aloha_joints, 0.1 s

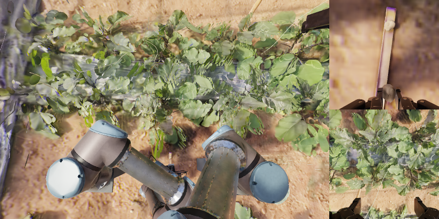R joints 45 -128 111 -95 -71 -42, 369 -358 1133, 48 -1 -88, -2 100 -2, 88. L joints 325 28 84 -202 -90 49, -80 -46 55, 0 0 -100, 12 -99 0, 22. Camera 75 3 1470, 25 1 -97, 2 -100 -1
[5.671, 0.488, 1.467, -3.526, -1.563, 0.850, 0.25, 0.787, -2.227, 1.942, -1.654, -1.241, -0.735, 1.00]

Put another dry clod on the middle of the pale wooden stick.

[5.764, 0.513, 1.491, -3.576, -1.562, 1.072, 0.00, 0.787, -2.227, 1.942, -1.654, -1.241, -0.735, 1.00]
